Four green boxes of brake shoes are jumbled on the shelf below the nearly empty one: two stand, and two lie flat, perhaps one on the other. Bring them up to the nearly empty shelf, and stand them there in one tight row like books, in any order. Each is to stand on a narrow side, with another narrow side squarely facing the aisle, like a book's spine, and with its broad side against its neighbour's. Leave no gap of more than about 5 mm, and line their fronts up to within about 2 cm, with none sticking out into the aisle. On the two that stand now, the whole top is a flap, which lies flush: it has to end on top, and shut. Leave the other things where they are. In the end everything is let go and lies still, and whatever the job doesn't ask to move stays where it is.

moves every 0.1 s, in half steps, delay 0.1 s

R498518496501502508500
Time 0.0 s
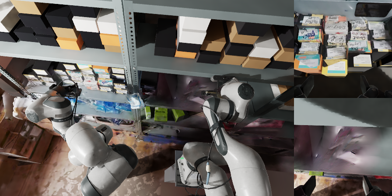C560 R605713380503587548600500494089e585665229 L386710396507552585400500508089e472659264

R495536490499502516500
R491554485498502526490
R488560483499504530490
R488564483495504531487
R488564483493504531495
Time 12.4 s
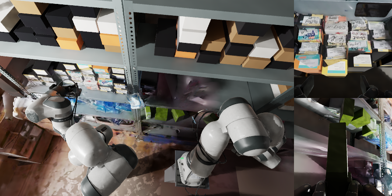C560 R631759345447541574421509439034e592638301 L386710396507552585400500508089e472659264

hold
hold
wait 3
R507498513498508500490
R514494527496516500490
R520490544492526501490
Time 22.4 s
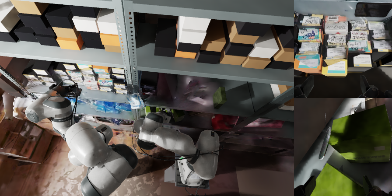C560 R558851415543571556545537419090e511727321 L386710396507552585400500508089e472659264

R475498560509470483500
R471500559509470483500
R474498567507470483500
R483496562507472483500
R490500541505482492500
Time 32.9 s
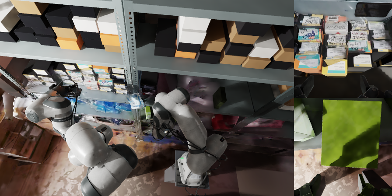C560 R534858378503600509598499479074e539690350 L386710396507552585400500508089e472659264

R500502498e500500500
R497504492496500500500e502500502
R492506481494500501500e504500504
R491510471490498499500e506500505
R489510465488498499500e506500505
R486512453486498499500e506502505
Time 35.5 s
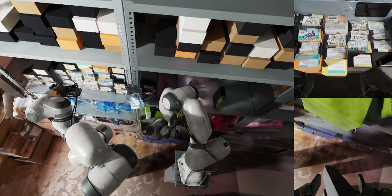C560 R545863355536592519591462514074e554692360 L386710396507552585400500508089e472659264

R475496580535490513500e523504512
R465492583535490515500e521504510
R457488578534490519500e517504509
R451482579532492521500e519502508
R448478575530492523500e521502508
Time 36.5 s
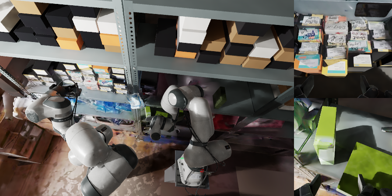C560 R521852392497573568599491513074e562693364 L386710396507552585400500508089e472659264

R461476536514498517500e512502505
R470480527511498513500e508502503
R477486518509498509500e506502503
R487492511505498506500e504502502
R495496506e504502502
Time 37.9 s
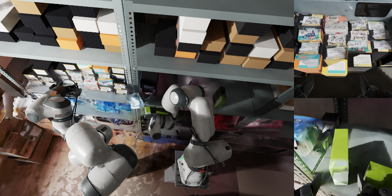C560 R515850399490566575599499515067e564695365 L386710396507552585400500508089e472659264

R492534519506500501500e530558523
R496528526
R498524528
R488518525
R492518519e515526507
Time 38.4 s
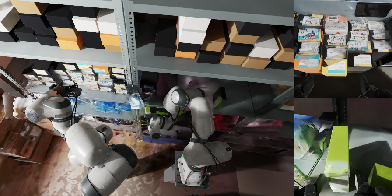C560 R513857405489564576599500515063e569706369 L386710396507552585400500508089e472659264

R501518514e525528510
R503514514
R499508514
R491508509
R495510508
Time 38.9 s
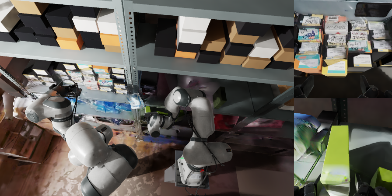C560 R513860409489564576599500515063e571710370 L386710396507552585400500508089e472659264

R501512510
R501508506e508512503
Re508508503
hold
hold
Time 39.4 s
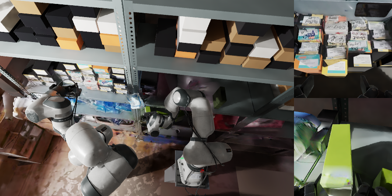C560 R513862410489564576599500514063e572712370 L386710396507552585400500508089e472659264

hold
hold
hold
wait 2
R502498500500502500460
R502498500500502500460
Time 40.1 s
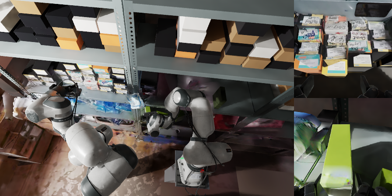C560 R513861410489564576599500514061e572712370 L386710396507552585400500508089e472659264

R500498500500500500460
R498498500500500500460
R498498500500500500460
R498498502500500500460
R500490498500500500460
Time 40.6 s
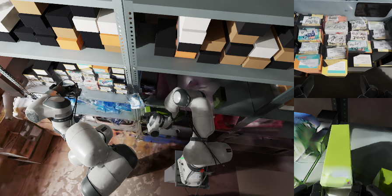C560 R513861410489564576599500514043e572710370 L386710396507552585400500508089e472659264

R501480494
R504456476500502498490
R507440461500504498490
R511424439500510498490e521440492
R514420427500514500490e525442492
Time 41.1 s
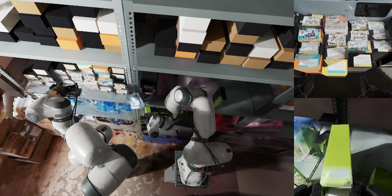C560 R513851402492564576599499511043e573702369 L386710396507552585400500508089e472659264

R519418416498518498490
R519416414498520498490
R513414415498520498490
R510416413498520498490e525468492
R515418414498520496490e538482497
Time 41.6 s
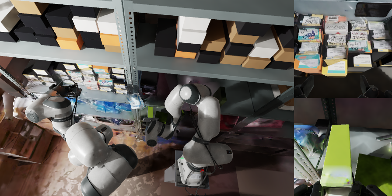C560 R517830379505567574600498495043e575689365 L386710396507552585400500508089e472659264

R519418418498520496490
R517418416498520498490
R511414415498520500490e509482493
R522408434500524498490e532486495
R536408455498528500490
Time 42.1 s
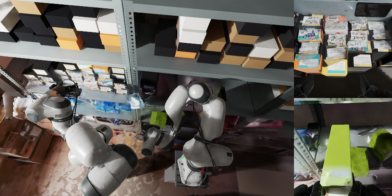C560 R521809358520568571597496476043e582682363 L386710396507552585400500508089e472659264

R549402484498532500490
R552396497498532500490
R561392511498536500490e600468473
R559394511498536502490e606482471
R561392513498536500490
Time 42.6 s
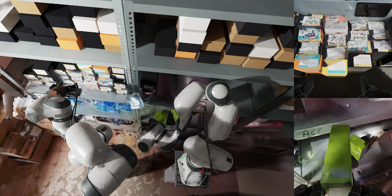C560 R535784358540570560585497447043e601676358 L386710396507552585400500508089e472659264

R559394509498534500490
R557394509498534502490
R559398513498534502490
R560422523498526500490e576492451
R557442531500518500490e568494450
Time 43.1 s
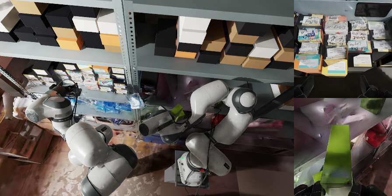C560 R551760361555571544566496425043e623675348 L386710396507552585400500508089e472659264

R554468539502508502490
R554482543
R553494552
R553498554
R551500554
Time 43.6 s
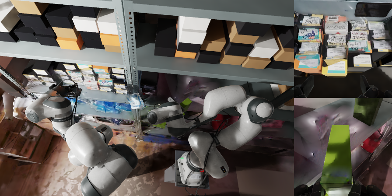C560 R565756372556571542563496422043e639679337 L386710396507552585400500508089e472659264

R551502554
R551502554502498500490
R551500554
R549500554
R549500554
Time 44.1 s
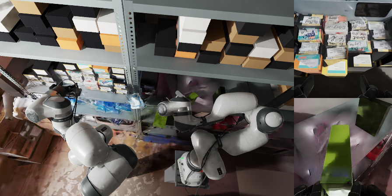C560 R578757385557570543563496423043e651685326 L386710396507552585400500508089e472659264

R551500556502498500490
R551500554
R551500554
R551500554502498502490
R531498535
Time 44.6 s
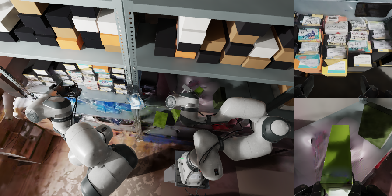C560 R592758398556570544564497424043e658689316 L386710396507552585400500508089e472659264

R527498530
R525496530
R531498537
R522500526
R516498519
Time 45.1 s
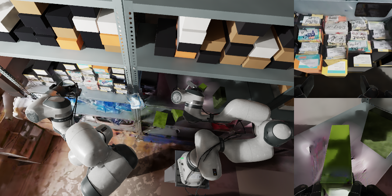C560 R598758404556570544565497424043e660690311 L386710396507552585400500508089e472659264

R514496517502498500490
R516496519
R516496517
R513496515
R512496517
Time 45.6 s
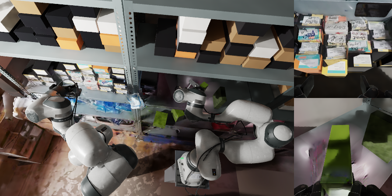C560 R600758407556570545565497424043e661691309 L386710396507552585400500508089e472659264

R511498515
R511496511
R507496507e499494492
R503496506e499494494
R502494504
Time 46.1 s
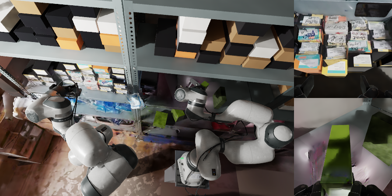C560 R602758408555570545566497425043e661691308 L386710396507552585400500508089e472659264

R502496504
R502496504
R502496502
hold
hold
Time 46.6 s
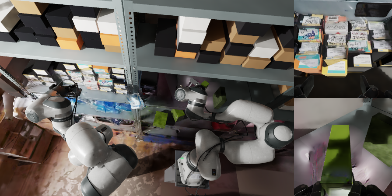C560 R602758409555570545565497424043e661691305 L386710396507552585400500508089e472659264

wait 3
R510502499502492500490
R520502498502486500490
R538506497504478500490
R546508496504474498490
R544510496506470499490
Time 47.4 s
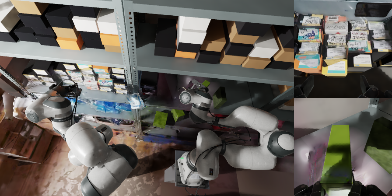C560 R608758408549568554575497434043e663694292 L386710396507552585400500508089e472659264

R544510494504470500490
R543508492504470500490e485522369
R541508490504470500490e471512376
R535508483506470499490
R536508477506470499490
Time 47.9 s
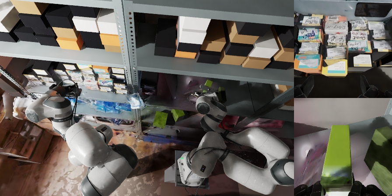C560 R619760406533566567590498457043e659700261 L386710396507552585400500508089e472659264

R534508471506470499490
R532506471504470502490
R517506482502482502490e466480459
R515508487502486502490e474468480
R511508491502484500490
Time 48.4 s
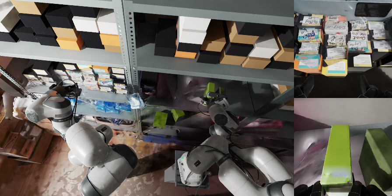C560 R625762399519564575597499476043e648701240 L386710396507552585400500508089e472659264

R519506488504484502490
R515506489502492502490
R503508492500494502490e492480501
R502510498500494502490e499472512
R510510497500492502490
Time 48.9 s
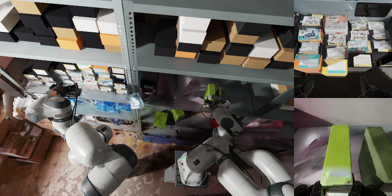C560 R628763397512563577599499486043e645696238 L386710396507552585400500508089e472659264

R512510495502494502490
R506512495
R504514498
R500508502500500502514e505492510
R500504504500500502511e505486512
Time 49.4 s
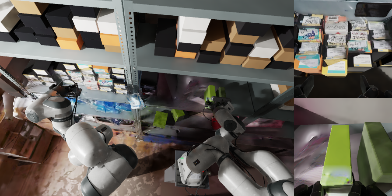C560 R630766396510562577599500487043e645694239 L386710396507552585400500508089e472659264

R500500502500500500511
R500502500500500500505
R498504498
R500506498
hold
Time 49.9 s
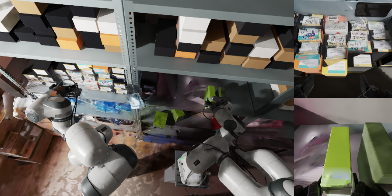C560 R630765396510562578599500488054e645692240 L386710396507552585400500508089e472659264

hold
hold
hold
R499492490
R496482478
R496472456
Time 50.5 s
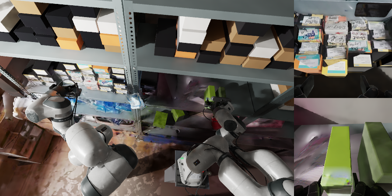C560 R629764394509562578599500488054e640688238 L386710396507552585400500508089e472659264

R493470440500500502500
R490496437500498504504e425442468
R491522439503496506500e446462481
R490550457503494508509
R493558468505494508506
